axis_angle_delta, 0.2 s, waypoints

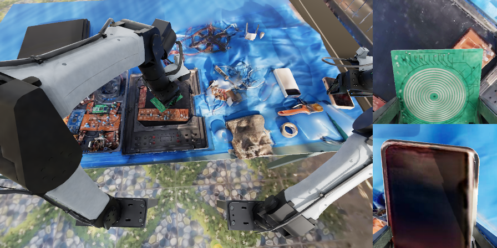R 402 -546 84, 23 -2 -97, -12 -99 -1, 66. L 359 77 100, 11 -11 -99, -74 -67 -1, 64. Camera 53 -1 547, 42 1 -91, 2 -100 -1

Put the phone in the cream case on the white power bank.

right position: 4.3 5.6 2.2; rotation: -0.44 -0.42 0.79 4.6; gripper: 2.6
left position: -4.3 0.0 0.5; rotation: -0.03 -0.03 1.00 25.2; gripper: 2.3
